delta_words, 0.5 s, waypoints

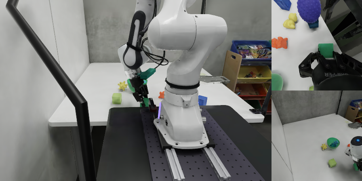R 56 494 961, 36 92 -16, -44 2 -90, 48. Camera 555, 0 40 92, 100 0 0

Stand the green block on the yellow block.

R left 133 up 77 away 94 tipnear 1 ccw 18 tipright 1 close 40
